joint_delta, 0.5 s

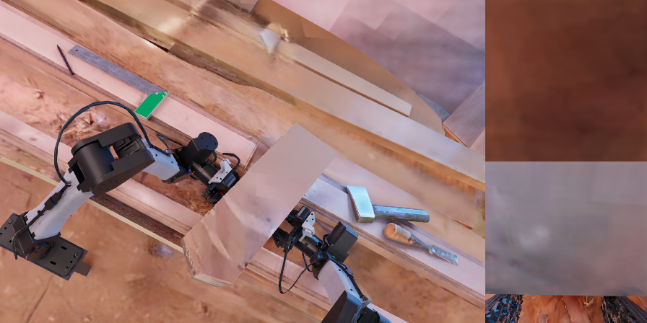R joints -6 97 40 4 -76 -49, 322 -182 109, 26 94 -20, 96 -28 -7, 55. L joints -32 131 68 43 69 19, 322 -80 77, -22 -97 -11, -97 22 1, 57. Camera -1 -4 932, 46 -4 -89, 41 -88 25

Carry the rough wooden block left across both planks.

R500492505499476488501 L504477500529497491501
